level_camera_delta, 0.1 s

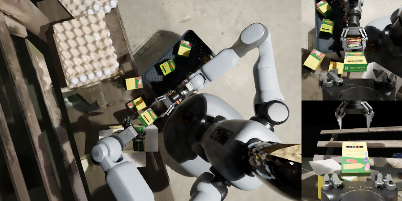R 13 1086 -12, -80 -5 -59, -59 -1 81, 66. L -50 973 -61, 35 90 26, 58 1 -81, 86. Camera 1242, 0 100 5, 100 0 0

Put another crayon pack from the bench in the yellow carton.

R500502501499500501483 L500500500500500500501
